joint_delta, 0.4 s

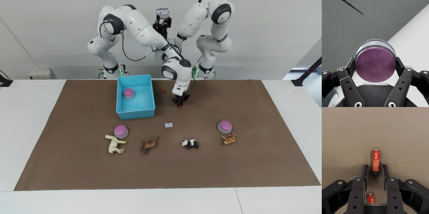R joints 52 31 1 -100 -5 135 42, 402 141 15, 9 3 -100, 28 -96 0, 26. L joints -19 15 -59 -153 -146 20 149, 73 18 479, 2 4 100, -71 71 -1, 79. Camera 1052 -27 891, -58 3 -81, 2 100 2

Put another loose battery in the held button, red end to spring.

R500500500501502495499497 L500500500500500500500460
